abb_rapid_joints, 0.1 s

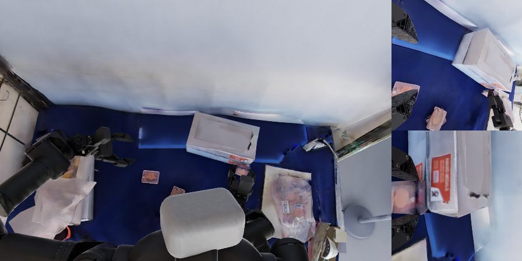R joints 27 -17 21 -126 -24 23 -43, 378 -195 62, 82 -19 -54, -23 -97 0, 56. L joints 76 95 51 -106 50 2 -43, 400 265 173, 19 -71 -68, -97 -25 0, 78. Camera 66 7 1240, 38 1 -93, 5 -100 1
T_ROB_R: MoveAbsJ [27.2,-17.0,20.6,-125.8,-24.2,23.2,-42.8], vmax, fine, tool0;
T_ROB_R: g_MoveTo 55.5;
T_ROB_L: MoveAbsJ [76.2,95.2,50.6,-105.9,49.5,1.8,-43.0], vmax, fine, tool0;
T_ROB_L: g_MoveTo 77.5;

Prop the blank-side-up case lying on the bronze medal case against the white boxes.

T_ROB_R: MoveAbsJ [25.7,-18.2,21.5,-124.2,-25.3,22.2,-43.5], vmax, fine, tool0;
T_ROB_R: g_MoveTo 14.1;
T_ROB_L: g_MoveTo 78.5;
